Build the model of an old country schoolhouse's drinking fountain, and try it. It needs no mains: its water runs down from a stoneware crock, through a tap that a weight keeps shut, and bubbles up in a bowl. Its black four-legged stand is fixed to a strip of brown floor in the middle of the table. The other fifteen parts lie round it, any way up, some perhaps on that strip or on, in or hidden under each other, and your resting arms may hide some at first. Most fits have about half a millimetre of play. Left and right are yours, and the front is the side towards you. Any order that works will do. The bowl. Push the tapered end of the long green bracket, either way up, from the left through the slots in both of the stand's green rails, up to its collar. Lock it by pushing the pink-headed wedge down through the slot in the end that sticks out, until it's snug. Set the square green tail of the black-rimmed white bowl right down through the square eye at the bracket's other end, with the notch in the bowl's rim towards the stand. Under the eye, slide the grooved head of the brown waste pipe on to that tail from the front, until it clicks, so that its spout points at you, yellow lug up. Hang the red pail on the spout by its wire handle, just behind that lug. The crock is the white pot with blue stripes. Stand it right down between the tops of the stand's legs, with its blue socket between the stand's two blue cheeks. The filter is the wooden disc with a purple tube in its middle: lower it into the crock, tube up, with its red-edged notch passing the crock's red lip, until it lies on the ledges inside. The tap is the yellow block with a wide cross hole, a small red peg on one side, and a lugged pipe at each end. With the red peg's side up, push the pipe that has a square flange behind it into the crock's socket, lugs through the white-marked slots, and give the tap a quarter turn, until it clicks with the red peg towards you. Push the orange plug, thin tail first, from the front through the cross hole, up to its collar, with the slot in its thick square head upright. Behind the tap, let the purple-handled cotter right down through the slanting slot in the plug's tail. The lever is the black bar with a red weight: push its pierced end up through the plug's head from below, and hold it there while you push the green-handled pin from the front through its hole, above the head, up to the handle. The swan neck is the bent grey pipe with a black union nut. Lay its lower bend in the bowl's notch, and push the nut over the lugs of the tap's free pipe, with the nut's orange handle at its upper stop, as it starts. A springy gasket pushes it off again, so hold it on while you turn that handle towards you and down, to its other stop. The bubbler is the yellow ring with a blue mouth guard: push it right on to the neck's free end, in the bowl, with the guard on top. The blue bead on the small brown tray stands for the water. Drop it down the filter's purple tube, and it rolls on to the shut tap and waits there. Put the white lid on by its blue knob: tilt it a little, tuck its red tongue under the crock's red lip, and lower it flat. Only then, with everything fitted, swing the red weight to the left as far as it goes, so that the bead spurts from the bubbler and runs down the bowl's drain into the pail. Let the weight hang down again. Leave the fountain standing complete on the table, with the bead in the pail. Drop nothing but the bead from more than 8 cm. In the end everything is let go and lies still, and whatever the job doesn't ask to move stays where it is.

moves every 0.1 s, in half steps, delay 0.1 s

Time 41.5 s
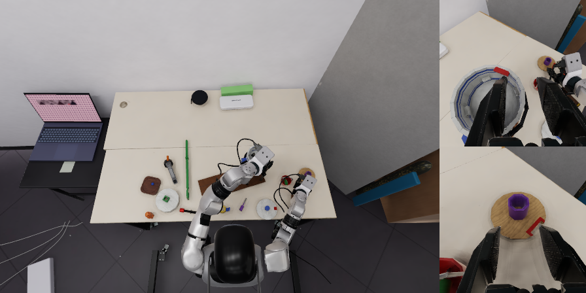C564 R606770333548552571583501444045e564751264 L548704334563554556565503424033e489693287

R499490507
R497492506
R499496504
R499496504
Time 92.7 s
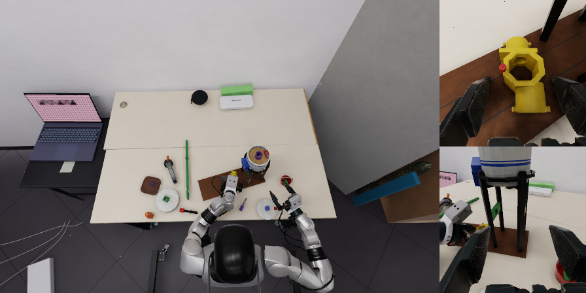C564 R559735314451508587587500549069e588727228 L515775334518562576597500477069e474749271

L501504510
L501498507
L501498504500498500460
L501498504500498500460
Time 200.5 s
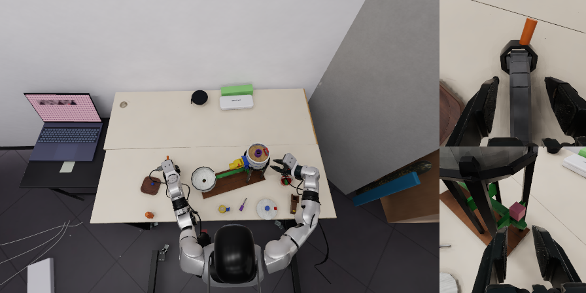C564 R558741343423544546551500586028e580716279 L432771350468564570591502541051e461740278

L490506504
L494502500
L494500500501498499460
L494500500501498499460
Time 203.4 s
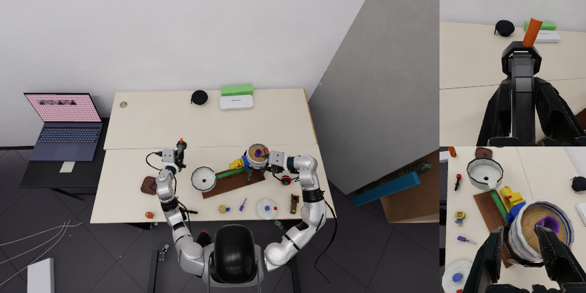C564 R538705330424559527516477596038e578696278 L455725354524536590597483481022e451729281

R451512498500488497500 L557440484521540496490
R451510498501488499500 L562444481521544496490
R455510500501490499500 L564458477520544497490
R458510500501490499500 L560464472518544499490
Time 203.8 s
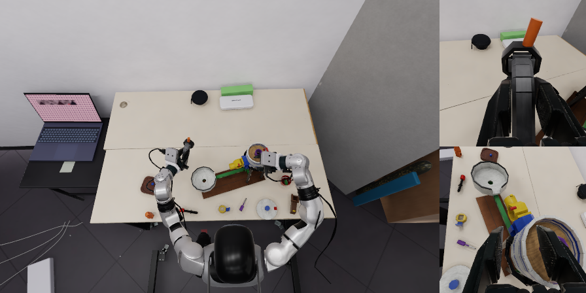C564 R531707330423560522509476597038e576695280 L464716351545526585589486457022e448727280

R460510500500490497500 L558476468517544500490
R462510501500490497500 L557482467516542502490
R463512502500492497500 L553494465514540503490
R466512505501494499500 L550498465513538502490
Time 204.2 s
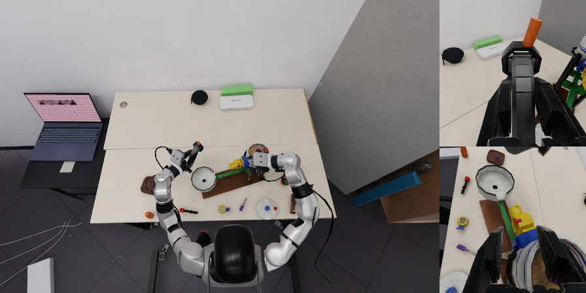C564 R524709330422561517503476597038e574695282 L474714345565521573576492435022e446727278

R470510504 L544506465510536502490
R472510503500496497500 L543510467510534502490
R475512503501494496500 L537514469507532501490
R473514501500494494500 L531516472506530500490
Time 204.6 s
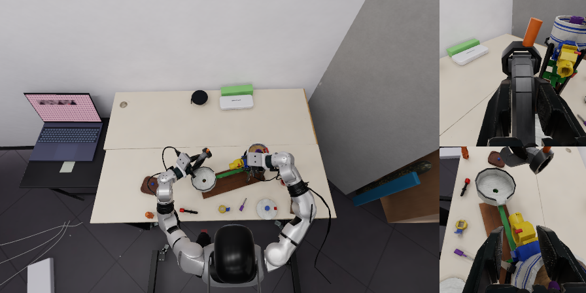C564 R519711330422561514499476597038e571696284 L482717340578520560561498421022e445729276

R486506503 L530518473504528499490
R494502503 L526520475504524499490
R499500504 L523520478504522496490
L520520480503520494490
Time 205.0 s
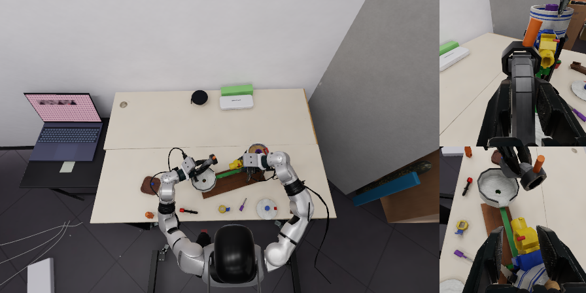C564 R517711330423562514498476597038e570696285 L487722335586520547548500412022e445731275

L519520485501518493490
L517520486501518493490
L516520487503516492490
L514520489503514489490
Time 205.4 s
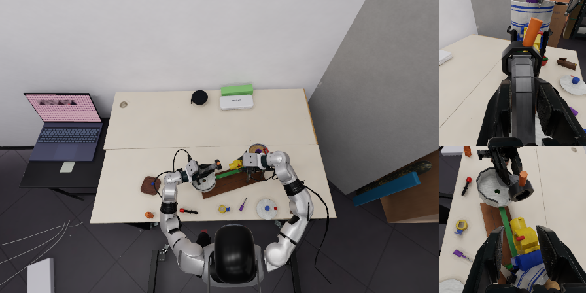C564 R517712330423563514498476597038e570696285 L491726332592517536536499407022e447734274

L511518492503512489490
L510516493502510487490
L503510497502506490490
Re503490494 L506502503501502493490
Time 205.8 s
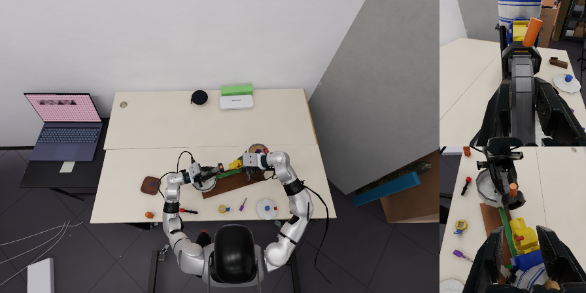C564 R517711330423563514498476597038e570695285 L494730330595513529530498405022e448736274

Re503490494 L507496507
L510494507
R500506500 L510492507
L510492507
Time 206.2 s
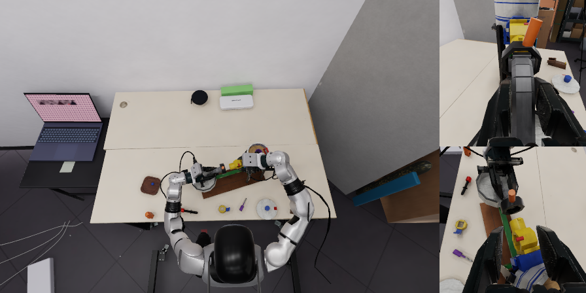C564 R517711330424563514498475597038e570694285 L496731331595513529529499404022e450737274

L511492506
L506492506
L501492504
L499492504
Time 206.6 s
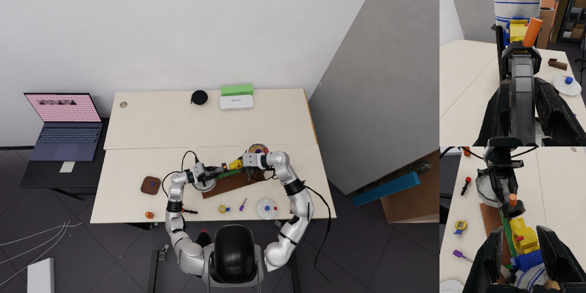C564 R517712330423563514498476597038e570695285 L498731331595513529529498404022e450737275

L497492503
L497492503
L496492504
L497494503
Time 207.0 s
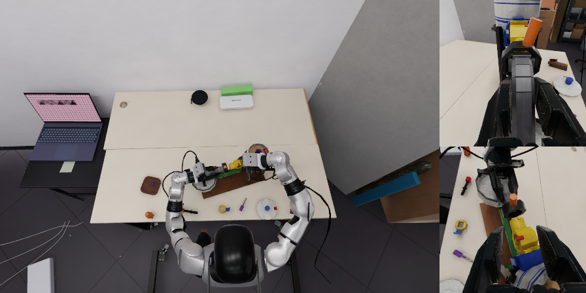C564 R517712330423563514498476597039e570695285 L498730331595512529530498405022e451737275

L499496501
hold
hold
hold
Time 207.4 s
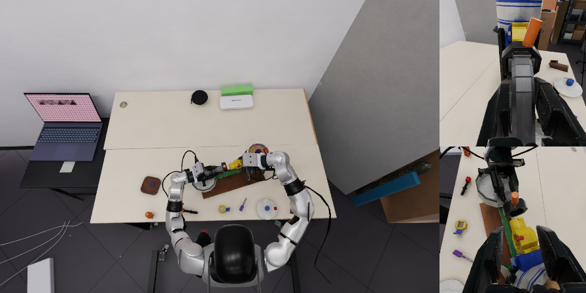C564 R517712330423563514498476597039e570695285 L497730331595511530530498405022e451737275

L510500499499500501490
L517500497497500506490
L521502496496500507490
L516504496497500506490
L511504497
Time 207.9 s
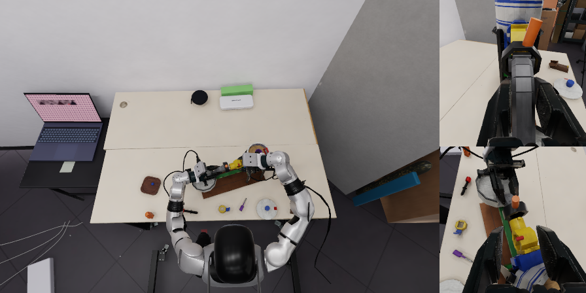C564 R517712330423563514498476597039e570695285 L500730331594514530531498405022e451737276

L508504500
L507504499
L506504500
L506504500
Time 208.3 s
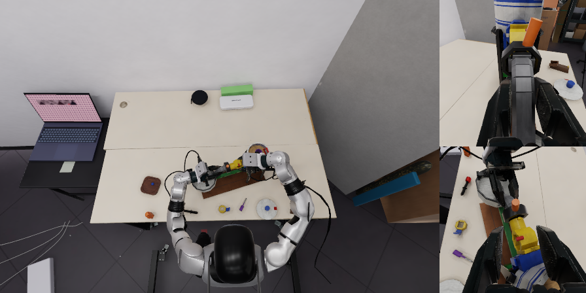C564 R517712330423563514498476597039e570695285 L501730331594514530531498405022e452737276

L506504500
L504504499
L506504500
L504502501
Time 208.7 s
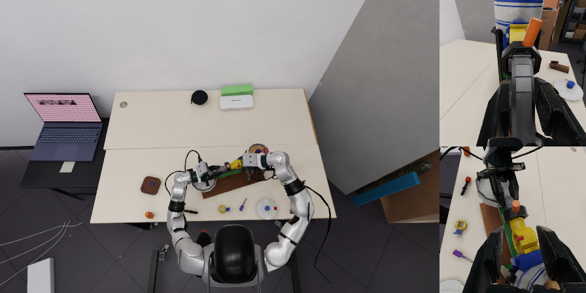C564 R517712330423563514498476597039e570695285 L501730332594514531531497405022e452737276

L504502501
L504504501
L504504501
L507502501
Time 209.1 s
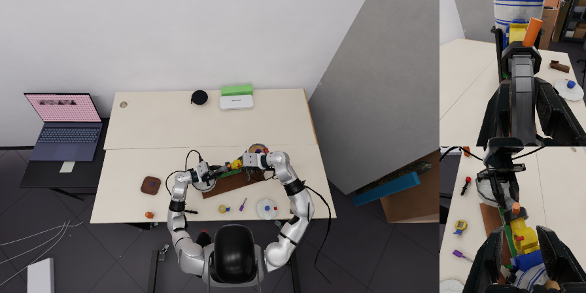C564 R517712330423563514498476597039e570695285 L502730332594514530531498405022e452737276

L504500501
hold
hold
hold
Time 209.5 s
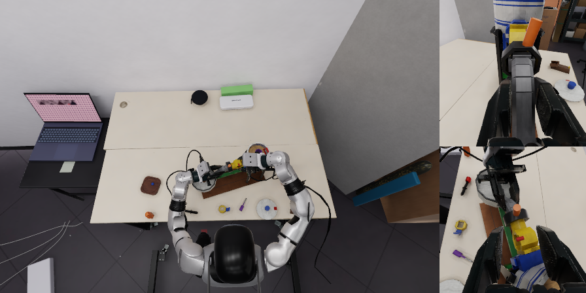C564 R517712330423563514498476597039e570695285 L502730332594514530531498405022e453737277

L506500503500502503490
L513498504500504503490
L510500504
L504500501
hold
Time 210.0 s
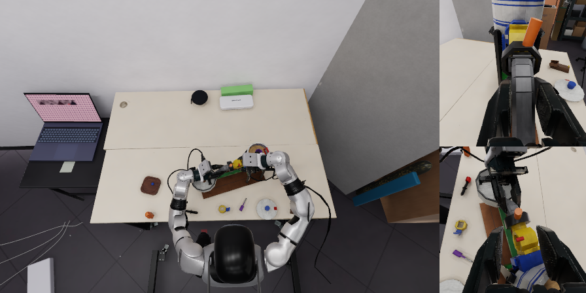C564 R517712330423563514498476597039e570695285 L504730333594515529530498405022e453736278

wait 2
R486512503
R474522505497500500500
R476522504
R479524504493502499500
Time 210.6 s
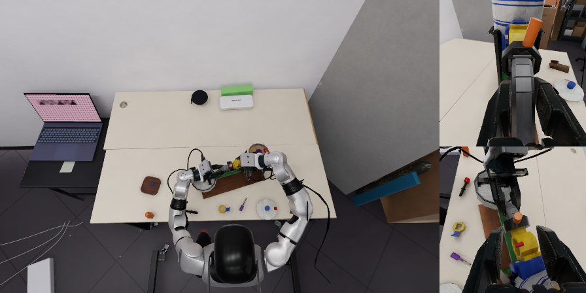C564 R514713331423563513497476597039e568695286 L504730333594515529530498404022e453736278

R482522507494502500500
R480524505494502500500
R486522506
R490516504
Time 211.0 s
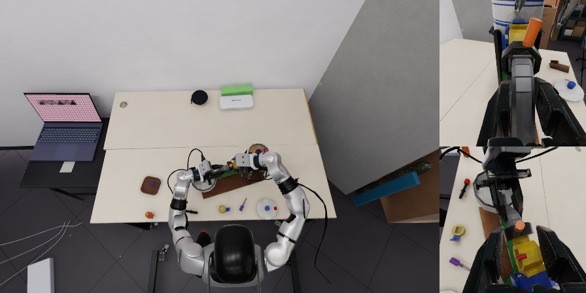C564 R510716332423563513498477597039e566696287 L504730333594515529530498404022e453736278

R489516503
R487516501
R489518503
R490516501
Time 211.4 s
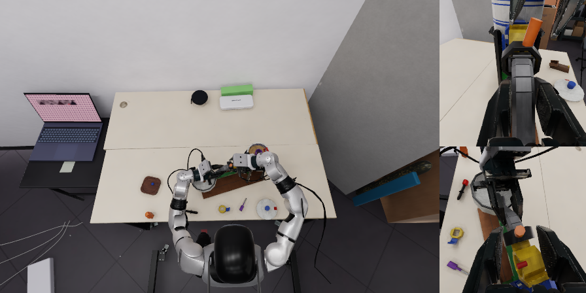C564 R508718332423563513498477597039e565697288 L504730333594515529530498404022e453736278

R493512501
R497508500
R499508499496500499468
R500508500496500499468
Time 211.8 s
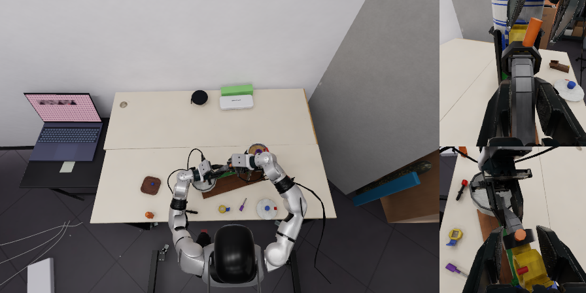C564 R507719332423563513498477597027e565697288 L504730333594515529530498404022e453736278

R500506500497500500480
R501504501
R500504500
hold
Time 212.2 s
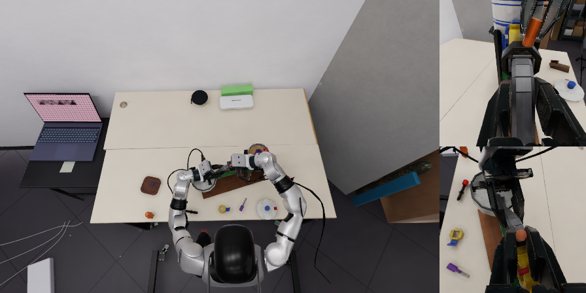C564 R507719332423563512498478598012e565698288 L504730333594516529530498405022e453736278

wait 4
R501504499506502500490
R503504497514502503490
R504504493525502506490
R503504492531500509490
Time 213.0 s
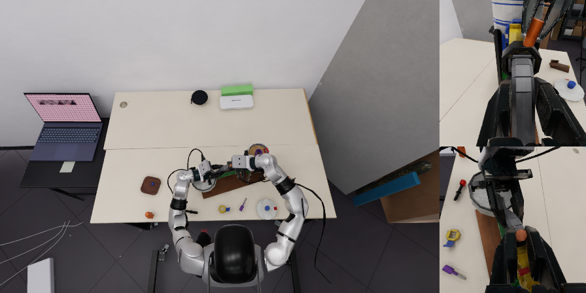C564 R507719332422560517499471596011e568699287 L504730333594516529530498405022e453736278

R503504489534500509490
R503504489534500509490
R502506487537500509490
R502506487537500509490
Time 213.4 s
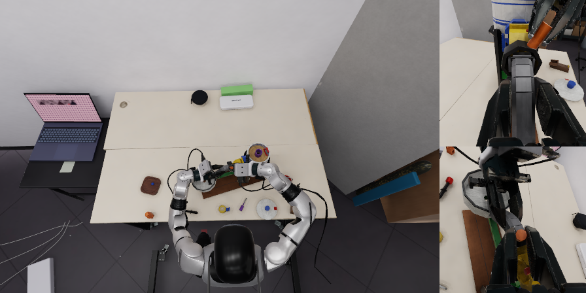C564 R508720330418549529502452588011e575703283 L504730332594516529529498404022e453736278

R500506489537500509490
R500506489537500509490
R502508490537500509490
R502508490538502507490
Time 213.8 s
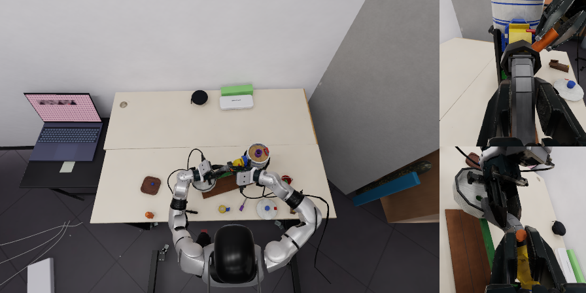C564 R508721328415536539507434575012e580707278 L504730332595516529529498404022e453736278

R502508490538500507490
R503510492538500507490
R501512493538500507490
R501512493538500507490
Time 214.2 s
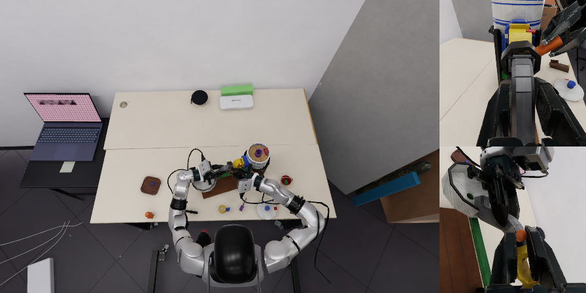C564 R509722327414520547513420559012e583710275 L504730333594516529529498404022e453736278

R501512493534500506490
R501512493531500506490
R500512494527500505490e501530493
R501510496524500505490e500530494
